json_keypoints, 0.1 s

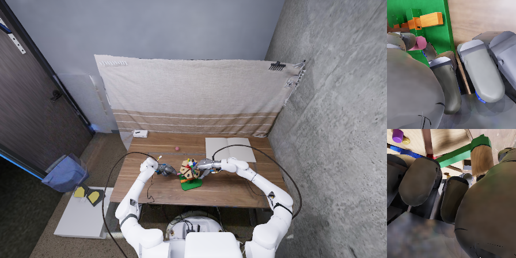R 479 25 226, -35 45 -82, -75 -66 -4, 44, tips -15 -141 238, -15 -191 238, 4 -138 136, 28 -137 128, 36 -151 114. L 546 186 114, -51 -74 -44, 49 17 -85, 11, tips -50 157 217, -49 176 219, -24 140 124, -1 144 121, 16 150 113. Camera -42 73 1317, 67 -2 -74, -2 -100 1
{"right": {"points": [521.6, -29.5, 324.3, 503.4, 45.9, 227.4, 455.3, 4.0, 224.8], "thumb": [-15.1, -140.6, 237.6], "index": [-14.6, -191.0, 237.8], "middle": [3.7, -138.2, 136.1], "ring": [28.2, -136.9, 127.7], "little": [36.4, -150.8, 114.1]}, "left": {"points": [606.4, 274.4, 167.5, 553.2, 188.4, 101.2, 538.0, 183.0, 127.6], "thumb": [-49.6, 157.5, 217.0], "index": [-48.8, 176.0, 218.6], "middle": [-24.2, 140.1, 124.4], "ring": [-0.8, 144.2, 121.4], "little": [16.0, 150.4, 113.2]}}

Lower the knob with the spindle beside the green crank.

{"right": {"points": [521.7, -29.5, 324.0, 502.2, 44.8, 227.0, 456.6, 5.0, 224.6], "middle": [3.6, -138.3, 135.9], "ring": [28.3, -136.8, 127.9], "little": [36.3, -150.9, 114.0]}, "left": {"points": [606.4, 274.7, 167.5, 550.6, 187.7, 105.7, 540.8, 184.2, 122.7], "thumb": [-49.6, 157.4, 217.0]}}
